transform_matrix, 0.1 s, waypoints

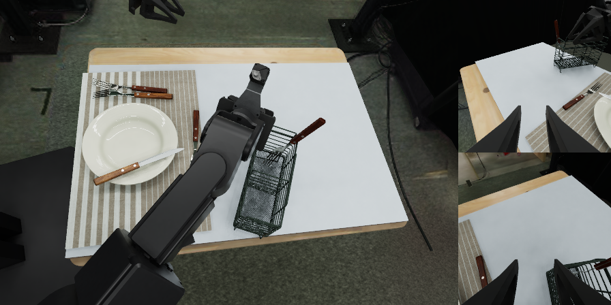R 619 -85 178, 60 53 -60, 69 -72 6, 40. L 553 207 184, 61 -75 -26, -78 -63 -1, 28. Camera 403 -337 650, 26 35 -90, 92 -37 13
right matrix: 0.401 0.695 0.597 0.619 0.457 -0.717 0.527 -0.085 0.794 0.062 -0.604 0.178; gripper: 0.040
left matrix: 0.153 -0.780 0.607 0.553 -0.205 -0.625 -0.753 0.207 0.967 -0.009 -0.256 0.184; gripper: 0.028

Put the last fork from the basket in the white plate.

right matrix: 0.358 0.590 0.724 0.667 0.095 -0.794 0.600 -0.169 0.929 -0.146 -0.340 0.194
left matrix: 0.160 -0.782 0.602 0.552 -0.203 -0.623 -0.756 0.206 0.966 -0.001 -0.258 0.185
